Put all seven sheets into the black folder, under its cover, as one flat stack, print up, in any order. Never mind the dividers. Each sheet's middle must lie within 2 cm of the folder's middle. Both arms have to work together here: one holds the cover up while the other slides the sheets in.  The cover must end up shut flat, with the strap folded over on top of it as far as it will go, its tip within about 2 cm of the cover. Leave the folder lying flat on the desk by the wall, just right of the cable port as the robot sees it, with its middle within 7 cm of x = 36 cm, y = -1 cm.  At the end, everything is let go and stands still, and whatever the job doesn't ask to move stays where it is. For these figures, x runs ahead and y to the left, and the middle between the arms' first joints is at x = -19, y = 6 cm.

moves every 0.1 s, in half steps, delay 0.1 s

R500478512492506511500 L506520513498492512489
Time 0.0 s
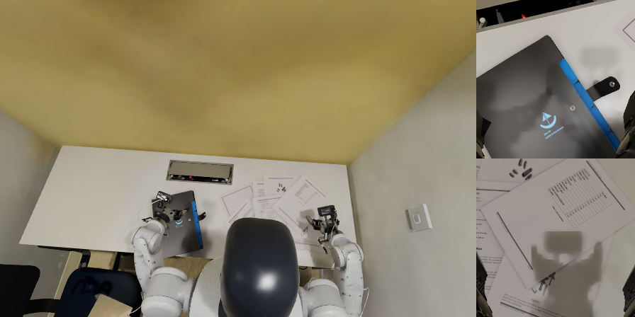C565 R597788316483558579598499521121e600765190 L426787326526561575595499468120e427771205

R501454522484512525500 L510538527496482523489
R503434534484514527500 L528540534496482523482
R504434536484514525500 L528538536496482523488
R504434536484512525500 L528542536496482523482
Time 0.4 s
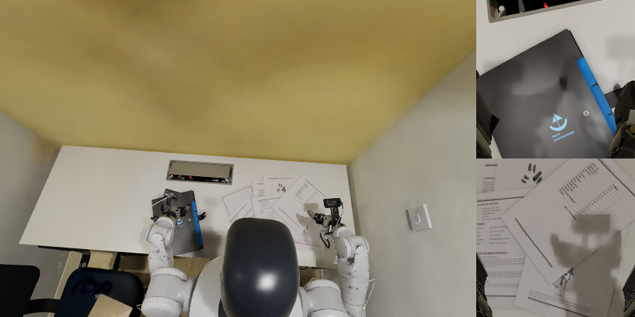C565 R597780320480565573598519511121e606766200 L426795331505566575597515481103e432774209

R503436534484512527500 L528544536494482525487
R503436534484514527500e573450567 L530546536494482525481
R501438534482514527500e578434559 L530546536494482523488
R507466519489506510500 L528548534494482523482
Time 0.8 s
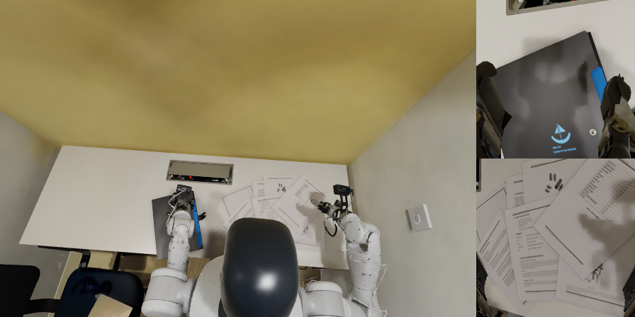C565 R596766327471570565591542495121e618761215 L430805339477568570593536496078e439777218

R505488507 L526546536494482525488
Re519472489 L526548536492482526482
Re524466486 L526548536492482526487
R504504497 L523544533494484523481
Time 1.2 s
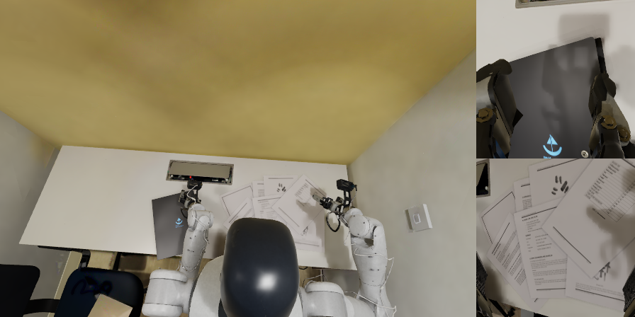C565 R597765328471570565591542495121e623756217 L432814345453564561584554508056e446779229

L522538527495486519487
L516530522496488515493
Re517472491 L510518515497494507500
Re519468491 L508514511497496507489
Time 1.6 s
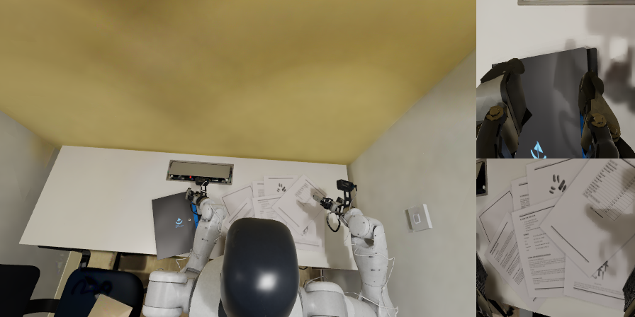C565 R597765328471570565590542495121e624754217 L435819349442560556577562513044e451779238

L506514511498494511489
L508516511497494509493
L506512509497496507500
L506508509499496504500
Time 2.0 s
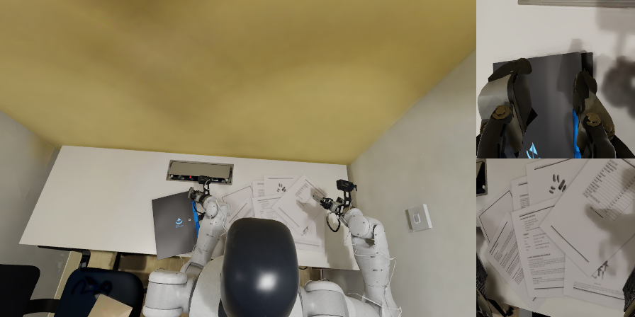C565 R597765327471571565591542494121e626751215 L436822351436557552572568515033e454779243

Re512480496 L505508507499496504500
Re512480496 L505508507499496506500
L505510507499496506500
L505508505
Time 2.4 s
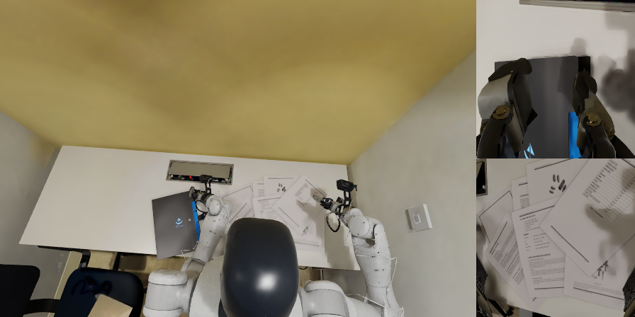C565 R597765327471571565591542494121e627749215 L437824353432554550569570517033e455778246

L503504504
hold
hold
hold
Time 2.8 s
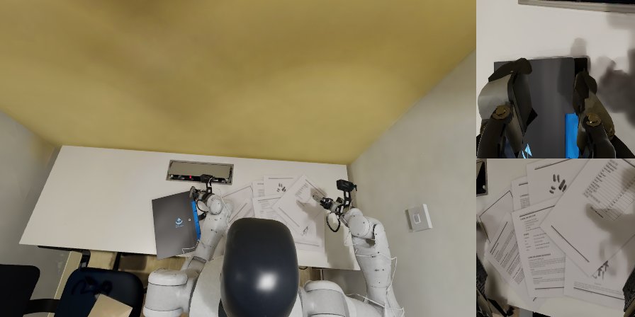C565 R597765327471571565591542494121e627749215 L437824353432554549569571517033e456778248

hold
hold
R506528499493506507495 L500518498
R514558496486512514495 L497536494
R515576492482512517494 L496548490498502500500
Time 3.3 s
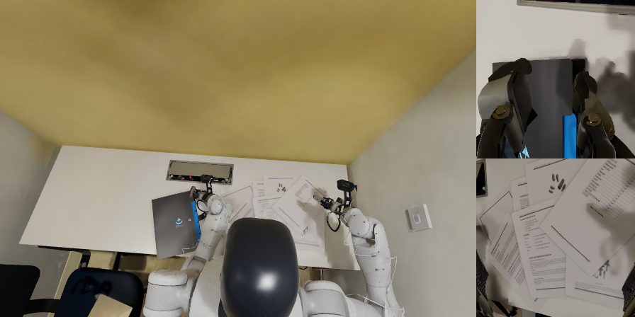C565 R599770327471572563588546489117e627749214 L437828353432554550569571517033e456778248

R507550495489508510494 L495530493
R507548495489508510494 L493520493
R511562494486510512494 L491516497
R515574492482512517494 L489520496
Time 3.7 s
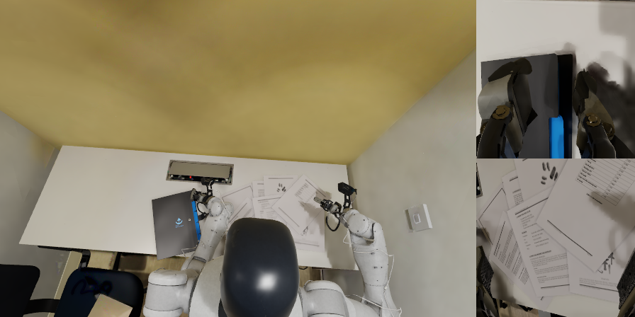C565 R601782326469575558583551478110e625752213 L437833352433554550569571516033e455778248

R507546495489508510494 L491512497
R508546497491508509494 L488506498e480502503
R512560496488510514494 L481504497e476502502
R515574494482512517494 L477502498
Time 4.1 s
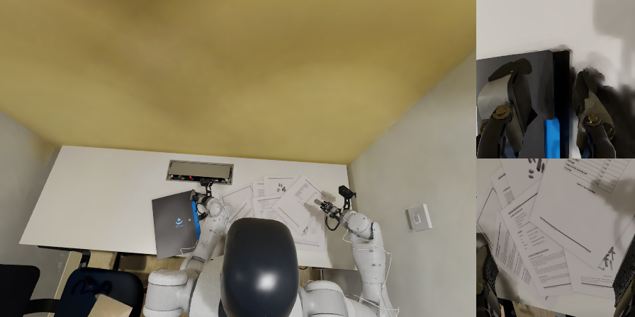C565 R603791325466577554578555470103e624754213 L435835352433554550569571516033e454778248

R508546497489508510494 L489500498
R508544497491508509494 L487502496
R512558496488510512494 L483502495
R513574494484512515494 L479504493
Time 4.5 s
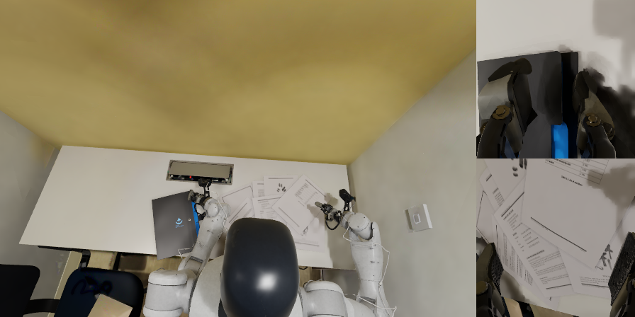C565 R606805324463579549569559457094e622757215 L432835351432554550569571516033e451778247

R506544497489508510494 L485502496
R508544497490508512494 L489500498
R510558498488510514494 L494500499
R513574494484512517494 L494502499
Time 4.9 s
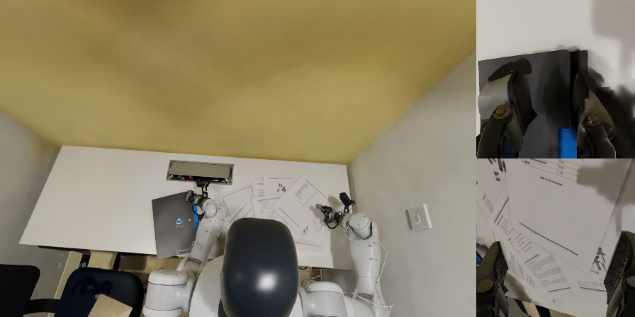C565 R608814323460580546562560449087e621759217 L430835351432554550569571516033e450779246

R506544497490506512494 L494502499
R500514500496502503494 L496502499500500500495
R496498503500500500494 L500504498498500500495
R496500501500500500494 L502504498498500500494
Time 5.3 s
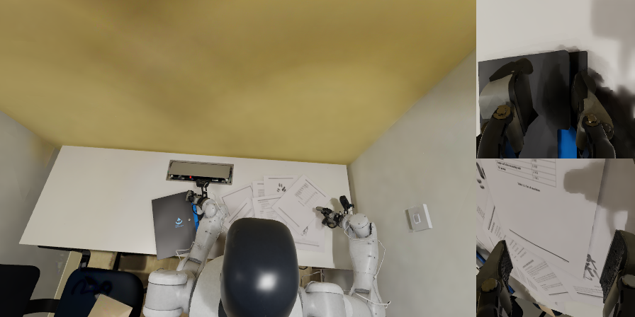C565 R610822322458580542556560443079e619761220 L430835351433554550569571516030e450779246

R498500500500500500494 L506504501500500500494
R498500500500500500494 L504502501500500500494
R498500500500500500494 L502500502500500500494
R498500500500500500494 L502498502500500500494
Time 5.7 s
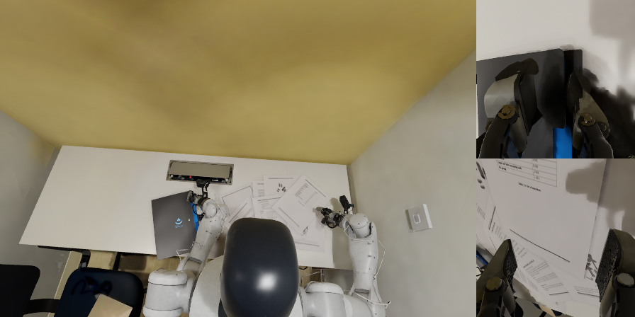C565 R610821322458580543556560443071e619761220 L430836351432554550569571516022e451779247

R500500500500500500494 L502500500500500500494
R500500500500500500494 L502500500500500500495
R500500500500500500494 L502500500500500500495
R500500500500500500494 L502500500500500500507
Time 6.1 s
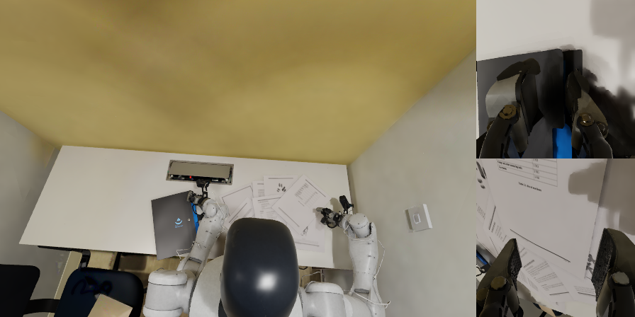C565 R609821322458580543556560443063e619761220 L430836351432554550569571516021e451779247

R500500500500500500494
R500500500500500500494
R500500500500500500494
R500500500500500500494
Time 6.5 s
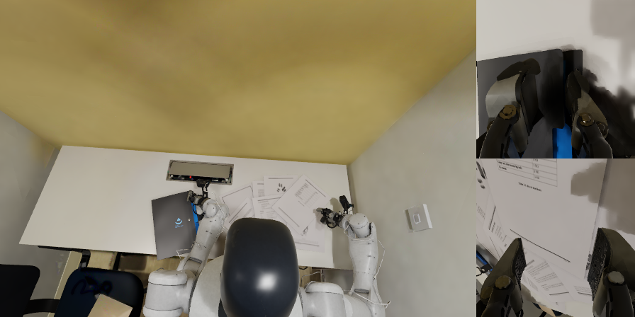C565 R609821322458580542556560443056e619761220 L430836351432554550569571516021e451779247

R500500500500500500494
R500500500500500500494
R500500500500500500494
R500500500500500500494
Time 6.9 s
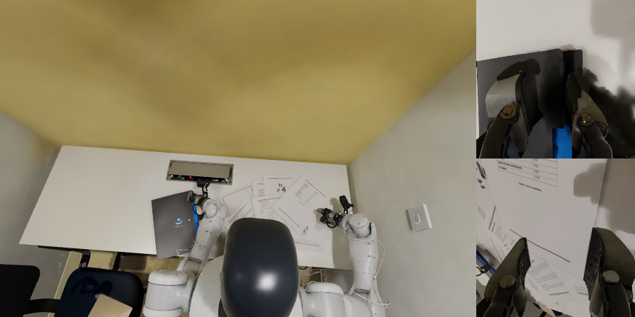C565 R609822322458580542556560443047e619761220 L430836351432554550569571516021e451779247

R500500500500500500494
R500500500500500500494
R500500500500500500494
R500500500500500500494
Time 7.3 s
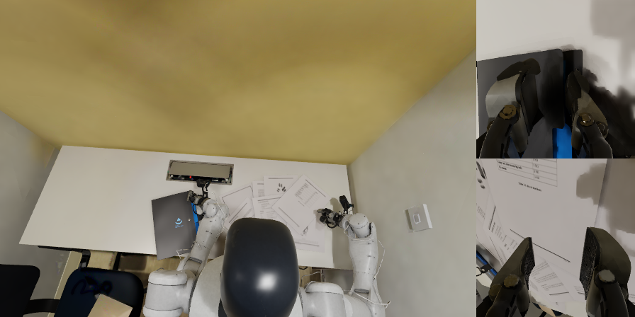C565 R609822322458580542556560443040e619761220 L430836351432554550569571516021e451779247

R500500500500500500494
R500500500500500500494
hold
hold
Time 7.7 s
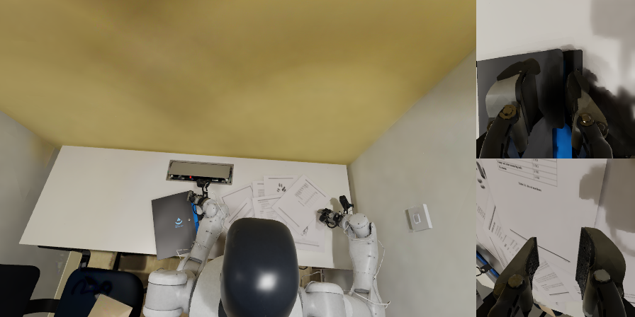C565 R609822322458580542556560443032e619761220 L430836351432554550569571516021e451779247

hold
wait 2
L500490500501500494500
L500478500502500489500
L500464500505500483500
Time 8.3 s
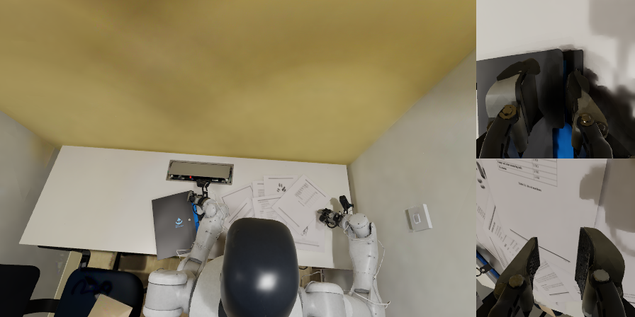C565 R609822322458580542556560443032e619761220 L431834351435557550571568516021e450779245

L504456497507500479500
L508450497506498477500
L508448497506498477500
L506446497508500474500
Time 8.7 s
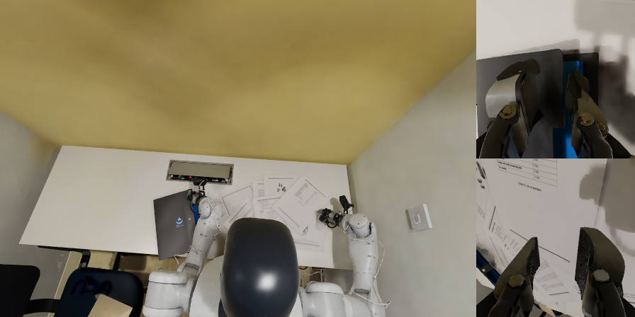C565 R609822322458580542556560443032e619761220 L433825350444565552581555518021e449779241

L505444495508500474500
L501448494508498474500
L499450494508498476500
L497454492506498477500
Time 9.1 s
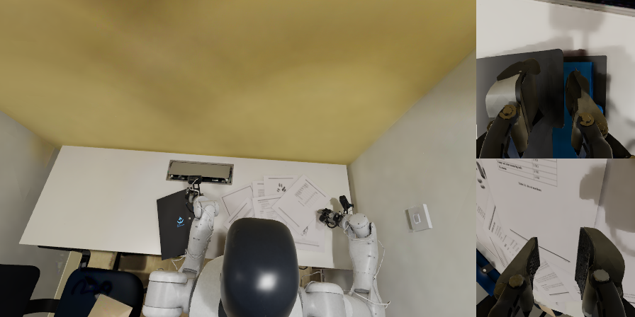C565 R609822322458580542556560443032e619761220 L434816349456571555589540520021e449780237

L495456493506500477500e514500486
L493470497506500487500e515500492
L493476497504498489500
L495476495504500487500
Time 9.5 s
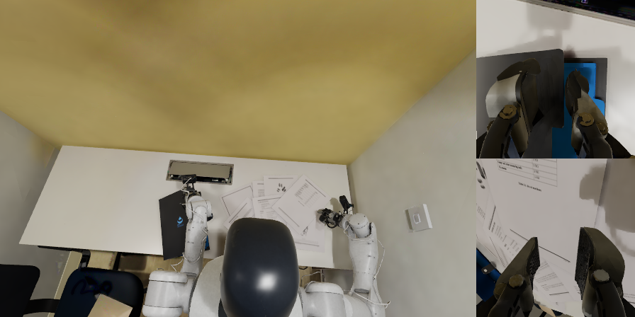C565 R609822322458580542556560443032e619761220 L434809348465574557594527522021e450780235

L493474495504498487500
L495482497503498491500
L496484499503500493500
L496484499503500493500
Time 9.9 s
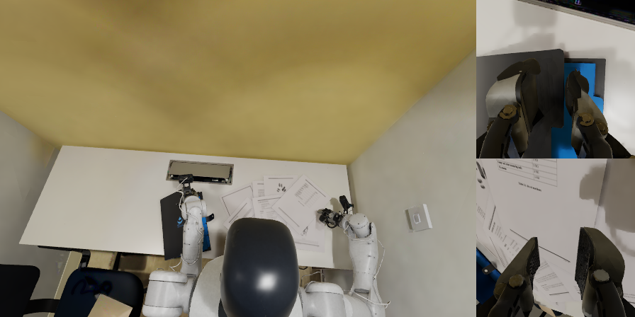C565 R609822322458580542556560443032e619761220 L434806347471576559595519522021e451780235

L493486497503500493500
L495488497503500493500
L495488497501500494500
L496488499501500494500
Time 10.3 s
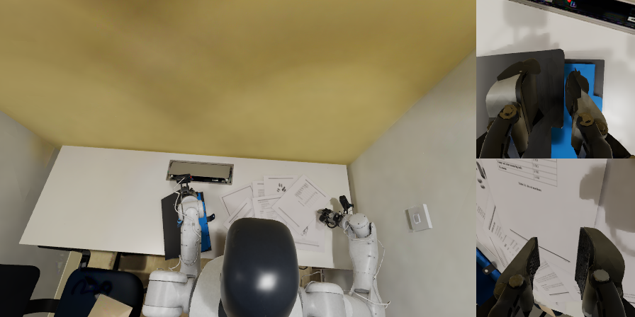C565 R609822322458580542556560443032e619761220 L433803347475576560596514522021e451780234

L496488501
L496492501
L498494500
L498496500
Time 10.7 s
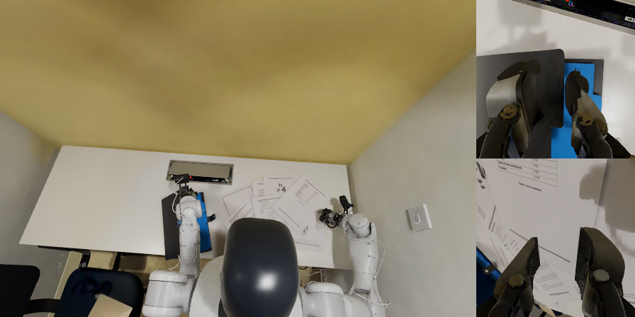C565 R609822322458580542556560443032e619761220 L433802347476576560597512522020e451780234

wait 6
R499530504
R499560508
R497570507
R499552504
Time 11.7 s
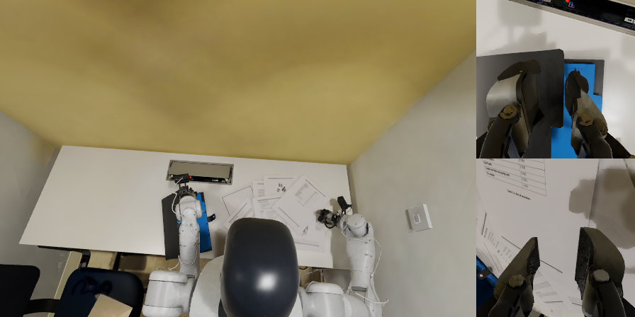C565 R609831323458580542556560443032e617763222 L433802347476576560597512523020e451780234

R498538502
R500526502
R500518500
R500516502502500500490
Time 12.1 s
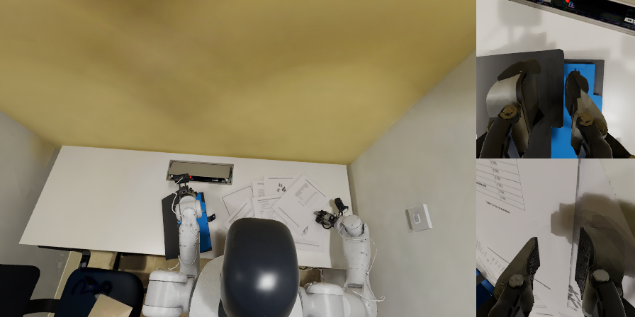C565 R609836324457580542556560443031e615765224 L433802347476576560597512523020e451780234

R502518500500500500490
R499518496498500500483
R499516494498500500488
R497514494498500500489
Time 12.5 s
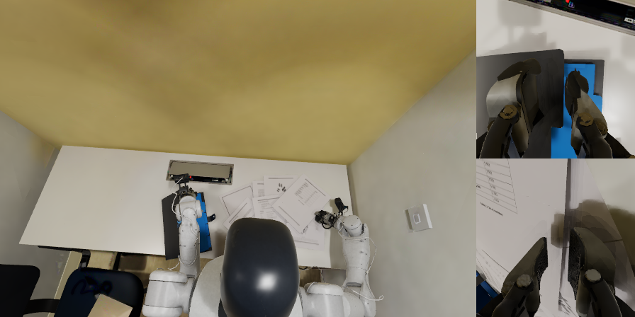C565 R610838324457579543556561444014e615766225 L433802347476576560597512523020e451780234

R495508497498500500495
R495506497
R497506496
R497506496
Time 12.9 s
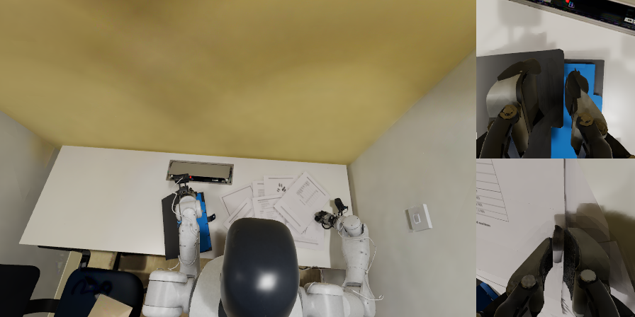C565 R610838324457580543556561443008e615766225 L433802347476576560597512523020e451780234

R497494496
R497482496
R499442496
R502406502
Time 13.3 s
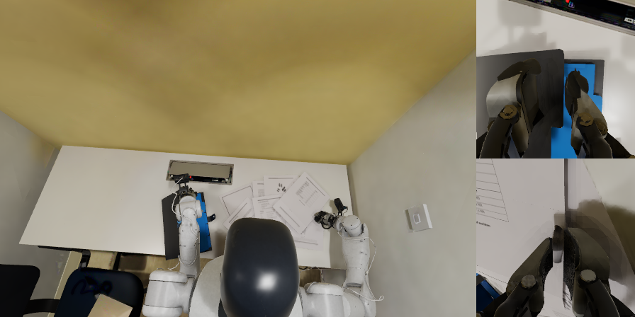C565 R609836323457580542555560442008e615765224 L433802347476576560597512523020e451780234

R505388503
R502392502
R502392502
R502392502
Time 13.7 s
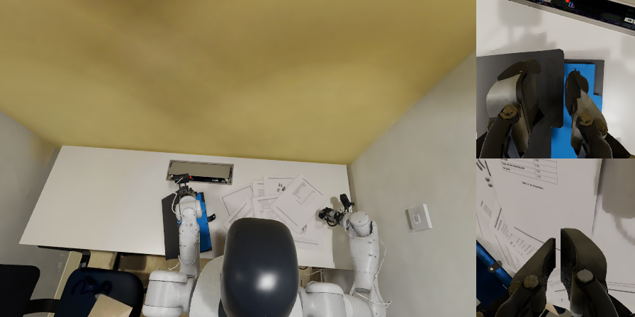C565 R609813323457580542555560442003e620760220 L433802347476576560597512523020e451780234

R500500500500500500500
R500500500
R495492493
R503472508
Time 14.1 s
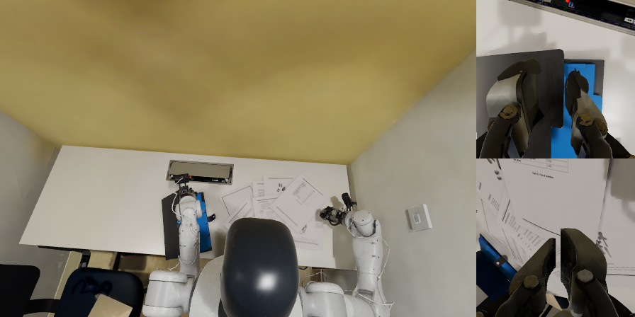C565 R609809323457580541555560441003e622758220 L433802347476576560597512523020e451780234

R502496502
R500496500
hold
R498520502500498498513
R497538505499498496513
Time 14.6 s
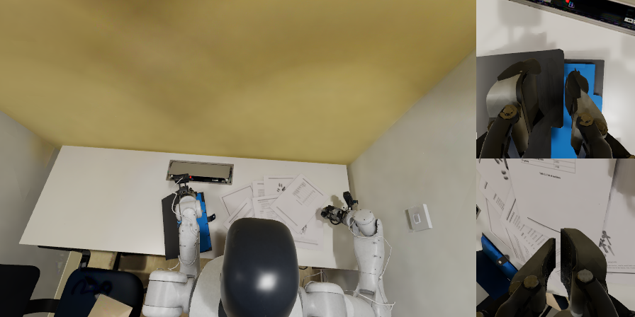C565 R609808323457580542556560442005e622758220 L433802347476576560597512523020e451780234

R497544505497498496509
R497524505
R499518504500500498515
R499520504500500498514
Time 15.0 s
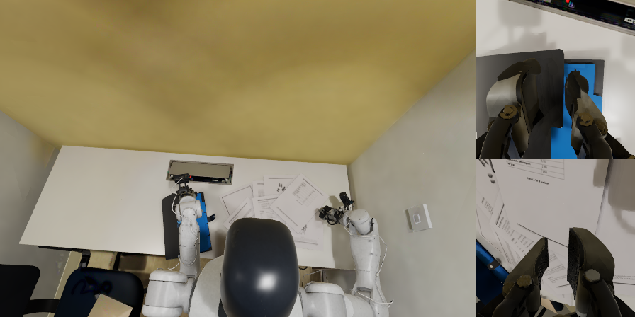C565 R608815324459582540558558442021e621759222 L433802347476576560597512523020e451780234

R496522503500500498509
R499516504
R499514504
R501512504500498498500
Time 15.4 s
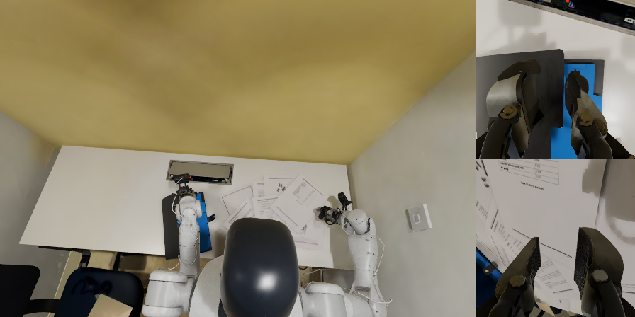C565 R608819324459582540558557442030e620760222 L433802347476576560597512523020e451780234

R500512502
R498510502
R498510502
R500506502
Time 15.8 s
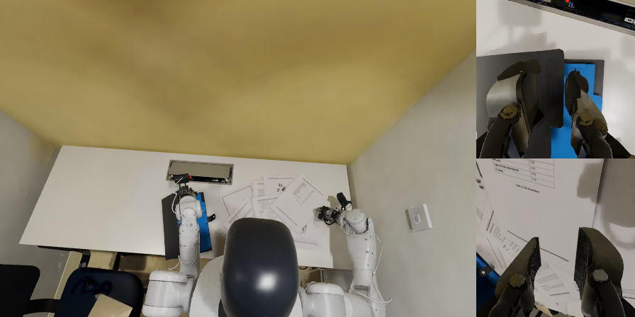C565 R607821325459582539559557442030e620761223 L433802347476576560597512523020e451780234

hold
hold
hold
R499530504500500498500
R495560507
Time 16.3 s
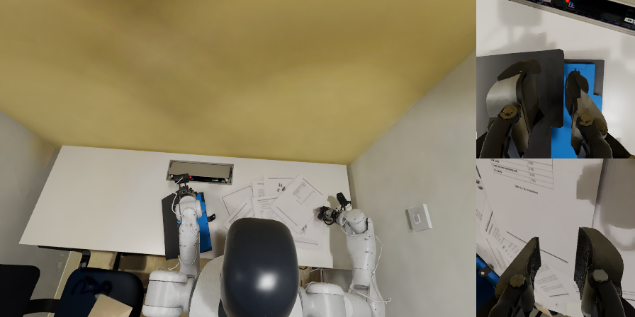C565 R608823325460583540560556443030e619762224 L433802347476576560597512523020e451780234

R491574506496500501500
R495556505
R499540504
R500526502
